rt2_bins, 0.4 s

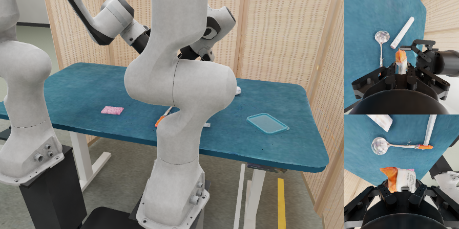R 442 -56 185, -3 70 -71, -100 -4 1, 77. L 434 -44 200, 4 -71 -71, 5 -71 71, 31. Camera -536 -428 576, 82 30 -50, 34 -94 0

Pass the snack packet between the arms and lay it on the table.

0 128 128 128 128 128 128 24 128 128 128 128 128 128 164
